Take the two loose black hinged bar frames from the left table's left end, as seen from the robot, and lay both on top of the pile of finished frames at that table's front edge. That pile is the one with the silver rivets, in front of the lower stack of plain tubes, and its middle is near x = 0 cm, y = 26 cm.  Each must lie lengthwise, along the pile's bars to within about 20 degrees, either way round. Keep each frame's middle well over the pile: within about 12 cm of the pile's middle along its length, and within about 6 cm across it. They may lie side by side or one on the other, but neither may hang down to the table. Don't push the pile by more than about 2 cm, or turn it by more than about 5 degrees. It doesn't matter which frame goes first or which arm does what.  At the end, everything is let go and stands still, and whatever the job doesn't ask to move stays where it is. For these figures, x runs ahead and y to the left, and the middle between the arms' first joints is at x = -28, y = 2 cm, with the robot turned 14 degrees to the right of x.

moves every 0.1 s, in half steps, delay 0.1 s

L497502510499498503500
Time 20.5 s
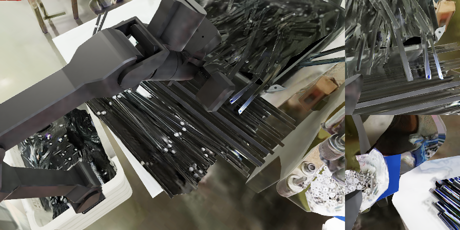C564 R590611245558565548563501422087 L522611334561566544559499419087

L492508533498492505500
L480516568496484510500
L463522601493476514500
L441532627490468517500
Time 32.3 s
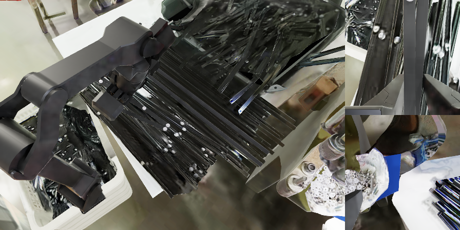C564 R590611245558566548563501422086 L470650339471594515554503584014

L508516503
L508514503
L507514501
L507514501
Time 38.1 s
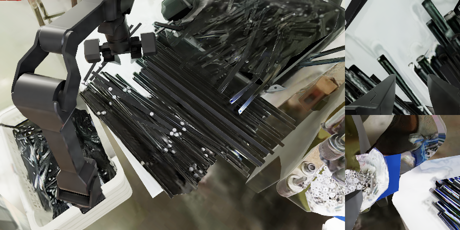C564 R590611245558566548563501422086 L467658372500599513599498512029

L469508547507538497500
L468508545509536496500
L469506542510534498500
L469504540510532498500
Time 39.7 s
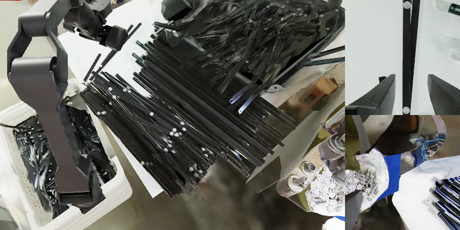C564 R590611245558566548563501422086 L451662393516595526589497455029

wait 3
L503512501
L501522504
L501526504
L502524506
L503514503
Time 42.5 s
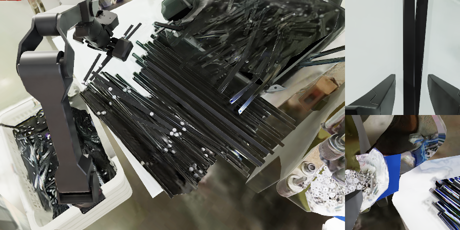C564 R590611245558566548563501422086 L452677395516595526589497455029

hold
hold
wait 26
L502500499499502498471
L503500501499502498471
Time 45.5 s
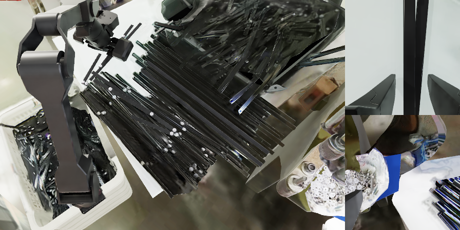C564 R590611245558565548563501422086 L452677396516595526589498455022

L500486504504502499485
L500494500500502500486
L500496500500500500486
L500496500500500500486
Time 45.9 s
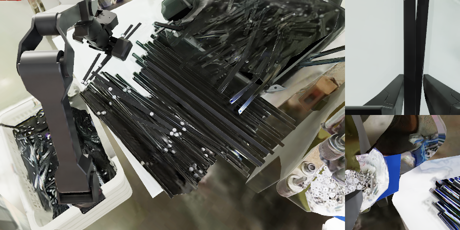C564 R590611245558565548563501422086 L452677396516595525589497454014

L494490502
L487484505
L485478506
L484474509
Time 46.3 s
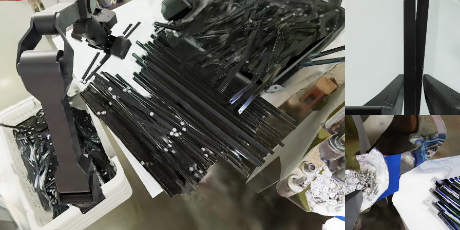C564 R590611245558565548563501422086 L451675396517595525589496454014

L483474507
L484474504502504499490
L488472498502510499490
L493472494500514500490
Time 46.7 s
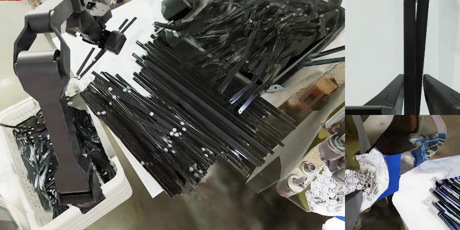C564 R590611245558566548563501422086 L448671397518595525588496453014

L495472487500518500490
L498474484502522499490
L500474483503524501490
L501476480501526502490
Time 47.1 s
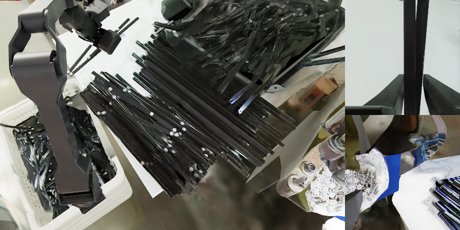C564 R590611245558566548563501422086 L447667395521595522581495442014

L501476480500524500490
L502474482502524499490
L502474482502526499490
L501474480502526499490
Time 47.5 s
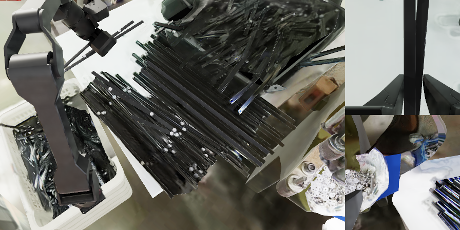C564 R590611245558566548563501422086 L447663391526595518570495429014

L501476480502524499490
L502476482503524501490
L501482491501516502490
L499490496
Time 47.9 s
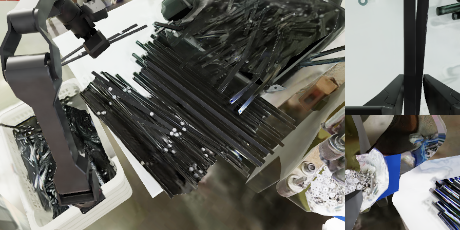C564 R590611245558566548563501422086 L447659388529595514557495418014

L498494501
hold
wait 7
L505500496500502500490
L519498482500512500490
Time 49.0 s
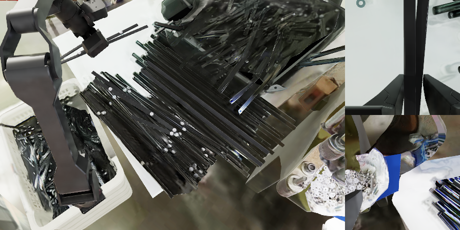C564 R590611245558566548563501422086 L447658388529595514555495417014

L535494463499528503490
L551492443499542503490
L559490427499552503490
L564490412499558503490
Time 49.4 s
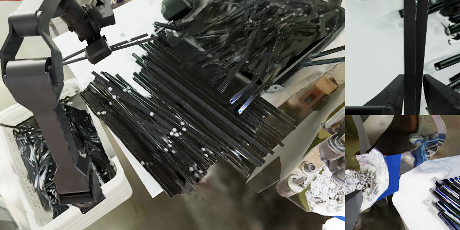C564 R590611245558566548563501422086 L454656379530595507537495407014

L565490403501564502490
L561492394501568502490
L555494390500568500490
L546496389499568498490
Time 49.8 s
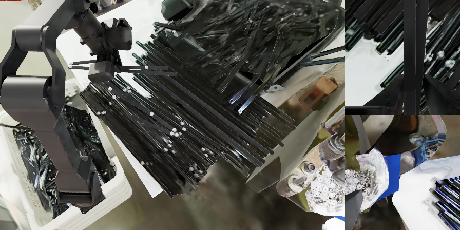C564 R590611245558566548563501422086 L467653360531595494494496400014

L536498395499562496490
L527500405499556496490
L518500422499546498490
L513500441499536498490
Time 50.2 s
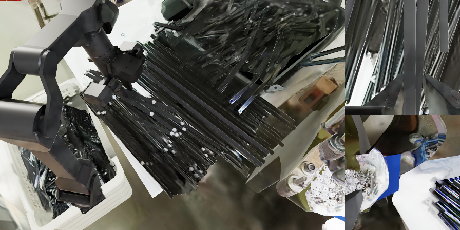C564 R590611245558566548563501422086 L474652340529594482454497411014

L507502465499520498490
L501502487499508498490
hold
hold
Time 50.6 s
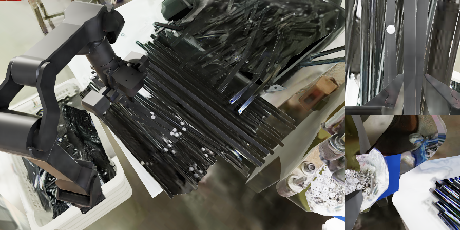C564 R590611245558566548563501422086 L475652334527594478443497418014

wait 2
L502504499
L501508497
L500510500
L500510500
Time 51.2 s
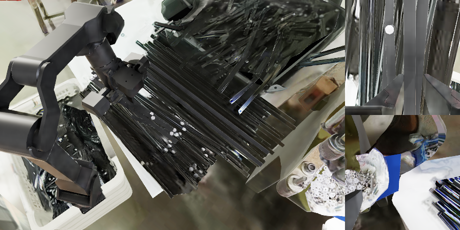C564 R590611245558566548563501422086 L475653333527594477443497418014

L500510500
L500508500
L500506500
L500508500
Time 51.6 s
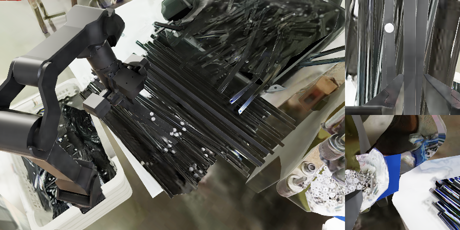C564 R590611245558566548563501422086 L475655333527594477443497418014

L500510500
L500510500
L501510497
L499508498
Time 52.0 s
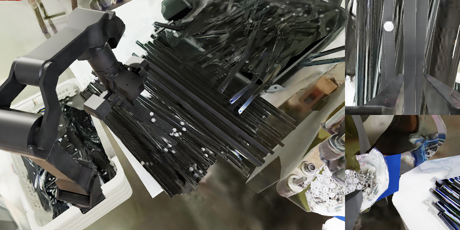C564 R590611245558566548563501422086 L475656333527594477443497418014

hold
hold
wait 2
L500500500501502502514
L500500500501502502514
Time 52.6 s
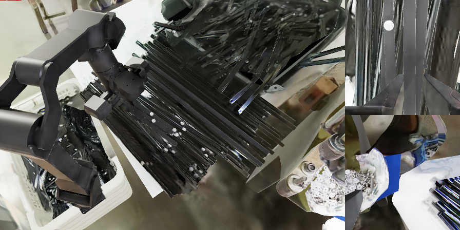C564 R590611245558566548563501422086 L475657333527594478443497418014

L499500498500500500514
hold
L500488500
L500478500
